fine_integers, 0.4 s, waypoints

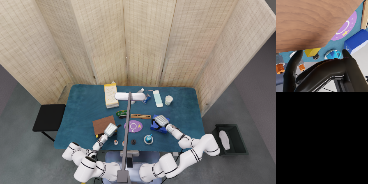R 348 -188 203, -27 66 -70, 88 46 9, 33, tips -23 101 115, -42 127 138, -43 79 93, -54 79 74, -68 84 61. L 358 121 81, 3 -72 -70, 72 -47 51, 74, tips 37 77 131, 52 144 138, 49 78 87, 63 78 74, 72 83 55. Camera -123 -33 1402, 56 -2 -83, 0 -100 2
34832,-18846,20322,-12237,-21101,-6222,3311,-2323,10072,11521,-4160,12680,13837,-4283,7942,9257,-5436,7911,7433,-6834,8409,6129,35753,12106,8145,21774,9385,-3631,7403,3673,7736,13122,5224,14438,13825,4944,7797,8658,6311,7799,7365,7212,8347,5459

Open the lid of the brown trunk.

34828,-18821,20334,-12243,-21090,-6217,3945,-2306,10097,11479,-4160,12644,13829,-4281,7941,9253,-5431,7910,7426,-6834,8409,6129,36347,12098,7974,21889,9287,-3567,8154,3673,7735,13122,5226,14422,13825,4944,7797,8658,6311,7799,7365,7210,8346,5457
